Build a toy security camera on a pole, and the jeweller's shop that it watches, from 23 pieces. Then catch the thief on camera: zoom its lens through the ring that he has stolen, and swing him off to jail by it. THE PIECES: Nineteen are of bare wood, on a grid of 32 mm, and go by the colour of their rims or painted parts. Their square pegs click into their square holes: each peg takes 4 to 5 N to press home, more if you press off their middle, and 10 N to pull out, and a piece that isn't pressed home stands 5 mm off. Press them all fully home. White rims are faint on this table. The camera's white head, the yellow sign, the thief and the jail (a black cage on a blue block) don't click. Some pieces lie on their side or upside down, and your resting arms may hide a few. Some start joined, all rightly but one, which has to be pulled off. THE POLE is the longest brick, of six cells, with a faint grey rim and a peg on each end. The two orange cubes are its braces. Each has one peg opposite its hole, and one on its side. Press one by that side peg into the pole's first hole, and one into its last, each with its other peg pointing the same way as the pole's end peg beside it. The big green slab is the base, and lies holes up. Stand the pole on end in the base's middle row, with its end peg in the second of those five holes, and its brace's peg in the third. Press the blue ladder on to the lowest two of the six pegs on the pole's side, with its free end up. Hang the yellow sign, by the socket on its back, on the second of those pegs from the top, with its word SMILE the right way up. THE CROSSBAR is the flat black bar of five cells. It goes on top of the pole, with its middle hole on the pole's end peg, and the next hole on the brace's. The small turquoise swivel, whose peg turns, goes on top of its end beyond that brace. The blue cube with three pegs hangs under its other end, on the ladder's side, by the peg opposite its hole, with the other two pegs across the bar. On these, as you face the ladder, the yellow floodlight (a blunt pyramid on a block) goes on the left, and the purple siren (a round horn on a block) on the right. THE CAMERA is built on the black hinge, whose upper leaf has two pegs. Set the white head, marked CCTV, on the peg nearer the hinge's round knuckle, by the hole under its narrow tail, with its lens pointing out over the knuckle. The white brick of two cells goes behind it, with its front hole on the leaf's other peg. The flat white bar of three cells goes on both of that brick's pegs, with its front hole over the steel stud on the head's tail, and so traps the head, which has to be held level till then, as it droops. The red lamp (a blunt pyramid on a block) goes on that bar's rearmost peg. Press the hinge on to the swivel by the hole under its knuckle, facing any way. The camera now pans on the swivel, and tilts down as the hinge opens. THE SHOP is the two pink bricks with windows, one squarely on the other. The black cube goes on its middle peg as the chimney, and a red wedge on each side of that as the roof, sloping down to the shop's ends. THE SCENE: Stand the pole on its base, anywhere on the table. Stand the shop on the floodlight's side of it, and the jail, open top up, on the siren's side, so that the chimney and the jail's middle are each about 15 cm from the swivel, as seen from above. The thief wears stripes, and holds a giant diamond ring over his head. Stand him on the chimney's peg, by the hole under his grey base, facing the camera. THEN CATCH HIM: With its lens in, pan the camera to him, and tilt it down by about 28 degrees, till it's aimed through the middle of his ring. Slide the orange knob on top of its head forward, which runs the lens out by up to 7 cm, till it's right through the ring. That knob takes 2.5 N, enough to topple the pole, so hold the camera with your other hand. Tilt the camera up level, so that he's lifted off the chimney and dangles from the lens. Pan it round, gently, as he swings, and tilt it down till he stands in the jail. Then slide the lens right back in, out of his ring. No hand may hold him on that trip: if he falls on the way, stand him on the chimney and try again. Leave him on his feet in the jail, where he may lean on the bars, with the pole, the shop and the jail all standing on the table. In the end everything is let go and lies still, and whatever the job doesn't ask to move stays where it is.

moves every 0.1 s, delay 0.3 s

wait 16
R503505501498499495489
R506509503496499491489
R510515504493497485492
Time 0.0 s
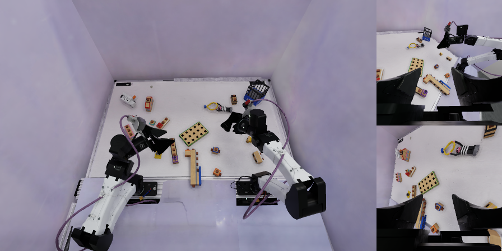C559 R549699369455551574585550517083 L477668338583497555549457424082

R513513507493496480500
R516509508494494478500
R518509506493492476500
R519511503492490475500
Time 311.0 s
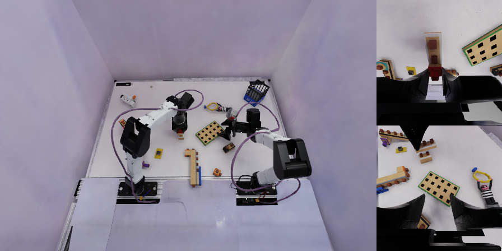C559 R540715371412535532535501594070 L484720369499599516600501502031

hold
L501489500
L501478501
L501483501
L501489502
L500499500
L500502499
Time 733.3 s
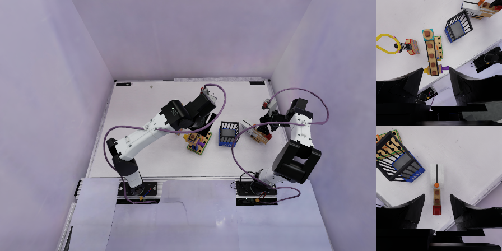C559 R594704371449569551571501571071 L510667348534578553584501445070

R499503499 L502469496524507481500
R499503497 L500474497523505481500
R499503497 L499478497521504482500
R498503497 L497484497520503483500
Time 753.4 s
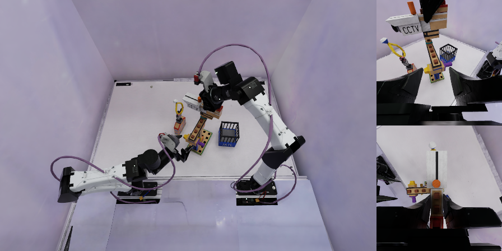C559 R515658369440571537551499586031 L496675334570501572572501430070

R498508503
R499508502497500498490
R499508502497500498490
R499508502497500498490
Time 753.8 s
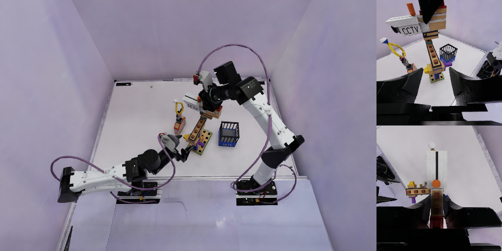C559 R515658370440571537551499586031 L496675334570501572572501430070

R499508502497500498490
R499508502497500498490
R499508502497500498490
R499508501497500498490
R500508500497500498490
R501508498497500498490
R502508498498500498490
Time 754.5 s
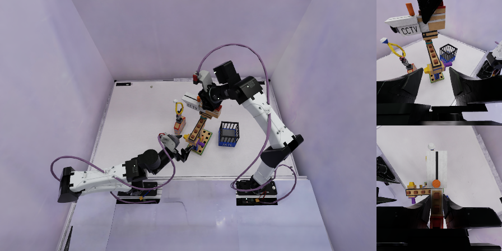C559 R514658371440571537551499586031 L496675334570501572572501430070

R502508498498500498490
R501499499499500499490
R500491500500500500490
R500491500
R501492499
R505493493500499500490
R508492490499497499490
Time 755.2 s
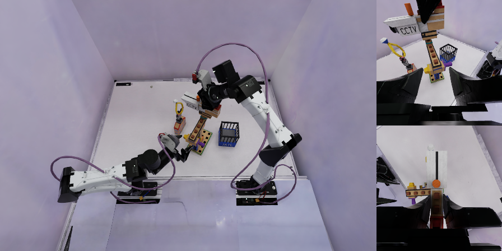C559 R513658372440571536551499586031 L496675334570501572572501430070

R510492488499496498490
R509492489499496499490
R506494491500496500490
R504495493500497500490
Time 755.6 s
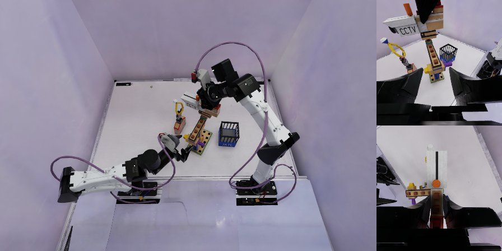C559 R513658371441572536551500586031 L496675334570501572572501430070

R503494494501497501490
R502493495501497501490
R502493495501497501490
R502493495501497501490
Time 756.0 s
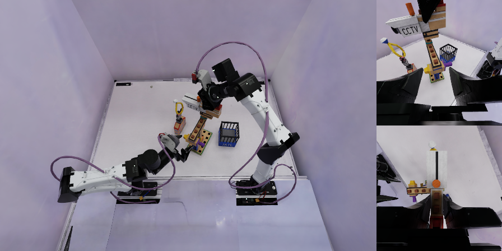C559 R514658370441574534551500586031 L496675334570501572572501430070

R502493496501497501490
R502492496502497502490
R502492496502497502490
R502492496502497502490
R502492496502497502490
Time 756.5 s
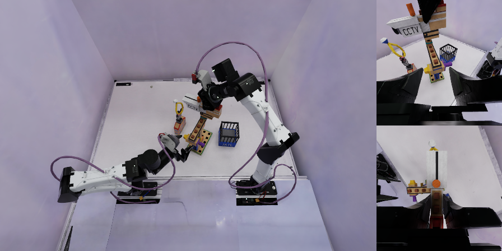C559 R514658370442574534551501586031 L496675334570501572572501430070

R502492496502497502490
R502492496502497502490
R502492496502497502490
R502492496502497502490
R502493496
R502493497
R503493497
R503493497
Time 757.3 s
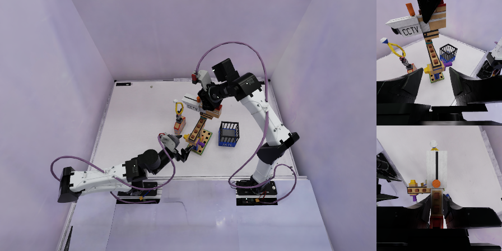C559 R514658370441574532549501587031 L496675334570501572572501430070

R503493497
R503494497
R503494497
R503494497
R503494497
R503494497
R503494497
R502494497
R502496498
hold
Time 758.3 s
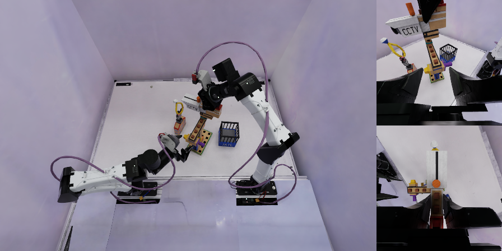C559 R514657370440573532548501588031 L496675334570501572572501430070

R500502500
R499503501
R499503501
R500506502498501499490
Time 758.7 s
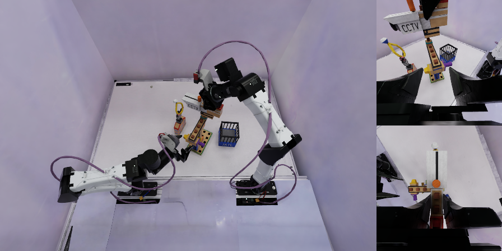C559 R515656369439572533548500588031 L496675334570501572572501430070

R500508503498501498490
R500510504497501498490
R499511505497501498490
R498512505497501498490
R497513504497500497490
R497513504496500497490
R497514504496500497490
R497514505496500497490
R496514505496500497490
R496515505496500497490
R496515506496500497490
R496516506496500497490
R496517505495500497490
R496518505495500496490
R496519505495500496490
R497519505494500496490
R497519504494500496490
R497520504494500496490
R497520504494501496490
R497518504494501496490
R497518504494501496490
